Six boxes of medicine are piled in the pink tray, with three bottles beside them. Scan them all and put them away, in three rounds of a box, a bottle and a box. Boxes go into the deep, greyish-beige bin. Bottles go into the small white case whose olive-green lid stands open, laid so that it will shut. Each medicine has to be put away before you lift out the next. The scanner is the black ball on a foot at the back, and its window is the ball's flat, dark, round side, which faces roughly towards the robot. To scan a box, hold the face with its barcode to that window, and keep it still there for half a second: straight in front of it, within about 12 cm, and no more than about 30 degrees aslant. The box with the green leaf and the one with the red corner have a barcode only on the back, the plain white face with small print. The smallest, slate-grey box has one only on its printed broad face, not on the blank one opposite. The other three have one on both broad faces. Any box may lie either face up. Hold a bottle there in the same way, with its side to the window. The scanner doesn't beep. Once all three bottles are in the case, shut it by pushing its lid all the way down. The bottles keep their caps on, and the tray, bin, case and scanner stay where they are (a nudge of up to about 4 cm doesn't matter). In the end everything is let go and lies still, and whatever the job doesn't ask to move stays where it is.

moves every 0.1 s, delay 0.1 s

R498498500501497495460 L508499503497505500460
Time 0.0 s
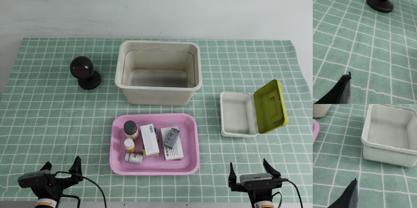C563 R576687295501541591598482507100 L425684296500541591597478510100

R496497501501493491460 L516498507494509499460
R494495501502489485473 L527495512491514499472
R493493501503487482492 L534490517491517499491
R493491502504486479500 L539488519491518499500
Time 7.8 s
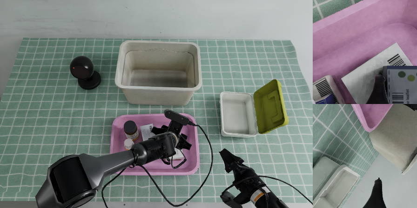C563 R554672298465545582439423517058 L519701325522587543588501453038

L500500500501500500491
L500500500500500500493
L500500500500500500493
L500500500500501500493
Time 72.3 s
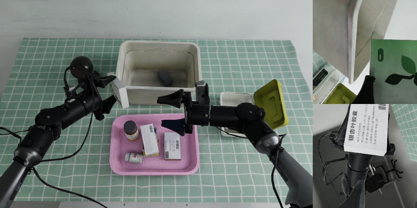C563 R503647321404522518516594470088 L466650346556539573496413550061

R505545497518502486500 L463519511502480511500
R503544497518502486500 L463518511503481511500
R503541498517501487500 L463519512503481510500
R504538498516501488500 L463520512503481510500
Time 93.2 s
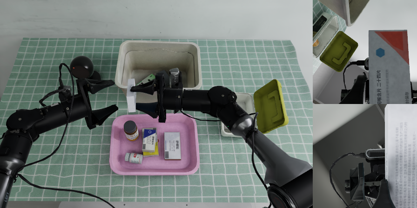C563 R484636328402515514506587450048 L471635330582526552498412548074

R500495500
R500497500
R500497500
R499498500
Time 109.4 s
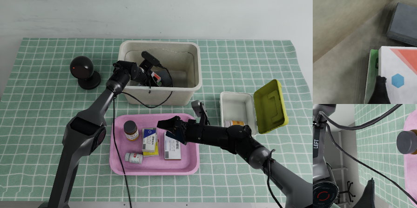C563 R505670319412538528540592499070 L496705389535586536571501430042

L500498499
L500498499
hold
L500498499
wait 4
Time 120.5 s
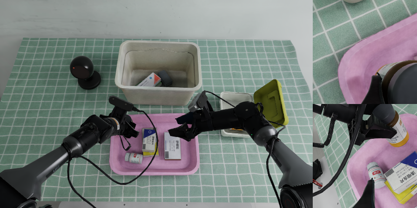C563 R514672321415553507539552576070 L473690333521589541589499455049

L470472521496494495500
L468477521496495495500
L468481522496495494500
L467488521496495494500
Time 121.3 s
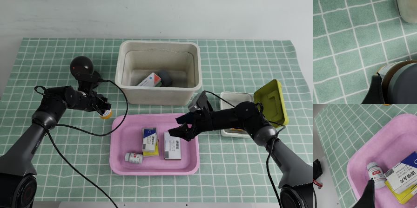C563 R514672321415553507539552576070 L449682348525590535594485470049

L468493521496496493500
L468494520497497492500
L469494520497497492500
L480494513498499494500
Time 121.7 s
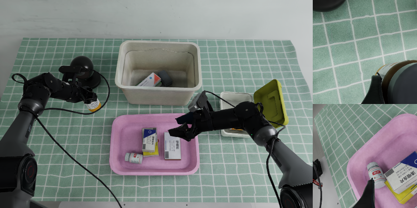C563 R514672321415553507539552576070 L437682356529590532595477478049

L484493511499499494500
L485493510499499494500
L484493511499499494500
L488493509500499496500
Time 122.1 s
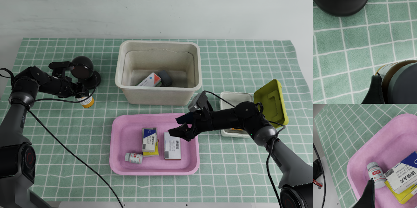C563 R514672321415553507539552576070 L429682360533589531594472481049

L491493507500500496500
L494492506500500496500
L495492505500500496500
L496492504500501497500
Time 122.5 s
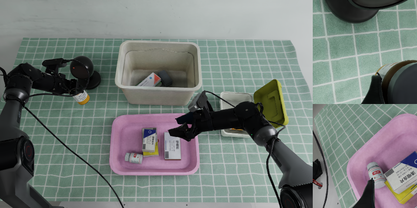C563 R514672321415553507539552576070 L424683363535588531594469484049

L496493504
L496493504501501497500
L496493504501500497500
L498492503
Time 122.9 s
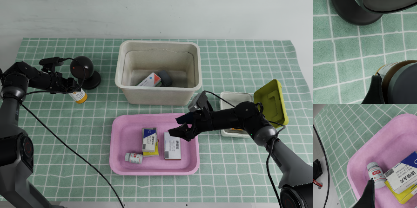C563 R514672321415553507539552576070 L422683365536588531593467485049

L501491502
L503492501
L504492500
L504492500
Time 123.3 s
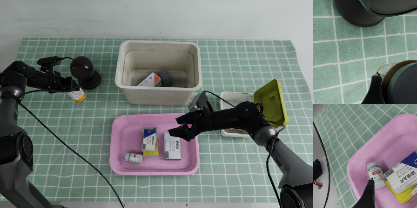C563 R514672321415553507539552576070 L421683365536588531593467486049

L504492500
L503493500
L502495500
L501497500
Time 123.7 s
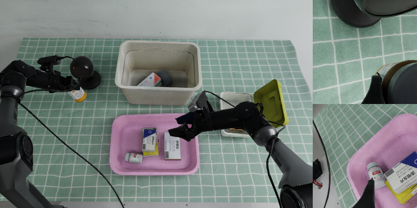C563 R514672321415553507539552576070 L421682365538587531593465485049

L501498500
L500498500
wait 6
L509498496500500497500
L518497491499501495500
L529498486498501492500
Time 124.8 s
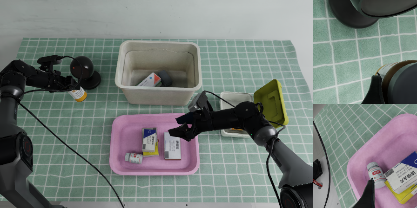C563 R514672321415553507539552576070 L422681365539587532592464485049

L536500482498502490500
L542500480498502489500
L543500480498502489500
L543499480498502489500
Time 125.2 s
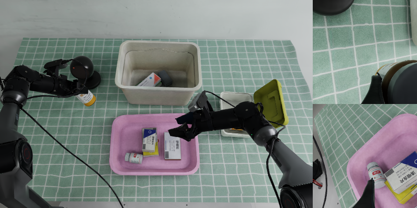C563 R514672321415553507539552576070 L433679359549583529587454484049

L541499482499501490500
L541499483499501490500
L541499483499501490500
L540499482499501490500
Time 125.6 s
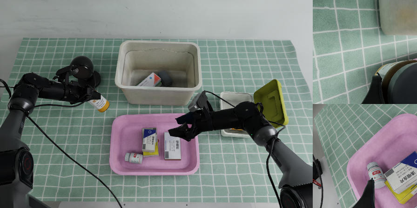C563 R514672321415553507539552576070 L446678352559577526581444484049

L540500481499501490500
R495499503503497498500 L540500482499500490500
R490497506506493495500 L540499482498500489500
R484496509510489492500 L540499481498500489500
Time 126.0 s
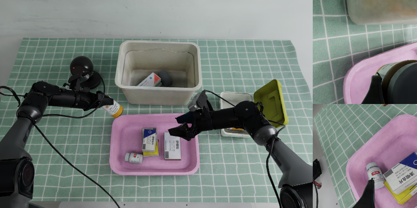C563 R514671322416554507538550578070 L459676346567570525574434483049

R480495509511486490500 L540499481498501490500
R478496510512484489500 L540499481498501490500
R479496510512484489500 L539499481498501490500
R485498505508489493500 L527501486499500493500
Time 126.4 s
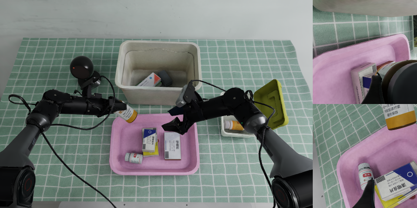C563 R508669327421562502530536588070 L471675340575562523565426484049

R488499503507491494500 L524501488499500494500
R489499502506492494500 L522501489499500495500
R488498503506492494500 L522501488498500495500
R491499501504493496500 L517502490498500496500
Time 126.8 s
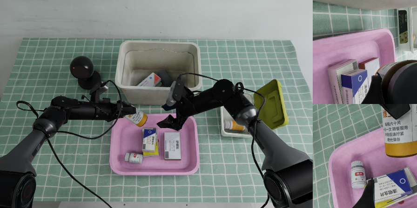C563 R504668329426567499522525594070 L479674336580556522560421484049

R494500500502496498500 L514503492498500497500
R497500499 L512503493
R497500498 L512503493499500498500
R498500498 L511503493
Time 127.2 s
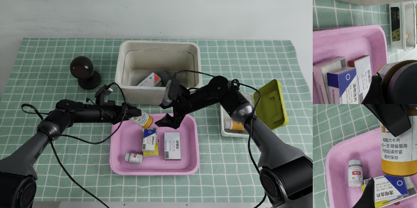C563 R502668330428569498519523595070 L484673334582553522556419485049

R498500498 L510504493499500498500
R498500498 L509504493
L509504493498500498500
L507504494
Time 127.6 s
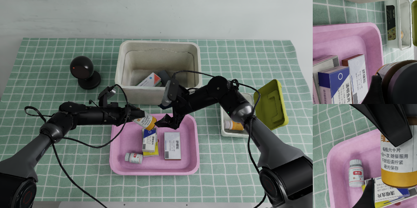C563 R502668329428569497518523596070 L486673332583551522554418485049

L505504496
L503504497
L502505497
L501505497
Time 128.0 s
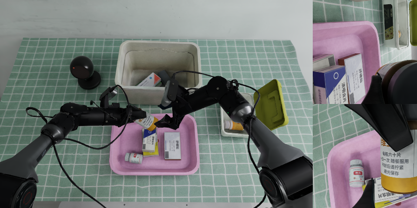C563 R502668329428569497518523596070 L487673332584550522553417485049

L502505497
L501504497
L501502498
hold
hold
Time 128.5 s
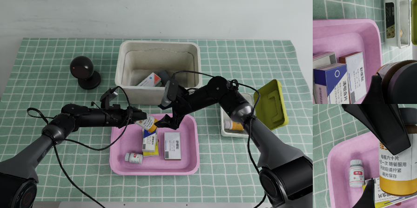C563 R502668329428569497518523596070 L488674331584551521554417486049

hold
R494506500
R488512500
R483517500
R482519501
R484517501
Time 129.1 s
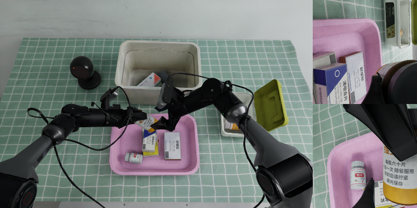C563 R498671328429570496517523596070 L488674331584551521554417486049

R486514501
R489512501
R491510500
R493509500500500501500
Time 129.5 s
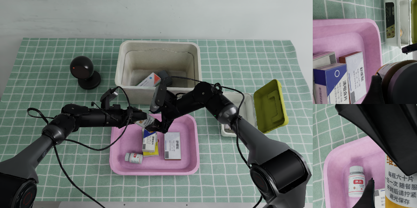C563 R494675328429570496517523596070 L488674331584551521554417486049

R493509500
R493509501
R493509501
R495507501
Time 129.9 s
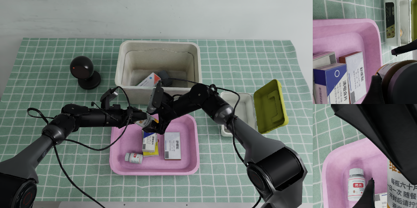C563 R491677328429570496516523596070 L488674331584551521554417486049

R497504501
R499503500
R499502500
R499502500
R499502500
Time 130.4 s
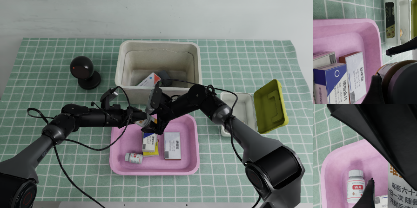C563 R491678328429570496516523596070 L488674331584551521554417486049

R500502500
hold
hold
hold
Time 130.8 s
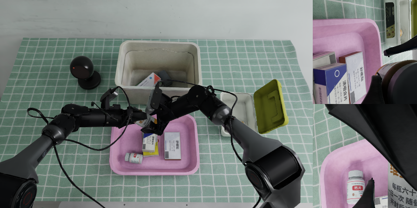C563 R490679328428569496517523596070 L488674331584551521554417486049

hold
R500500501501500500473
R500500500501500500473
R500500500500500500486
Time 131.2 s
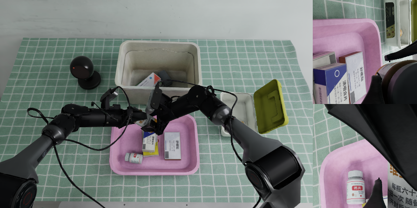C563 R490679328428569496517523596054 L488674331584551521554417486049

R500500500500500500494
R500499500500500500494
R500500500500500500494
R500499500500500500504
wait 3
L500500501500500500532
L500500501500500500532
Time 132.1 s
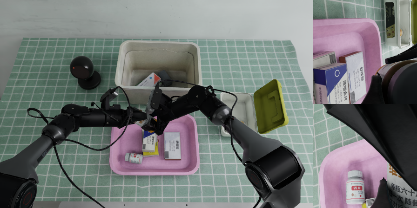C563 R490679328428569496517523596050 L488674331584551521554417486055

L500500501500500500520
hold
hold
hold
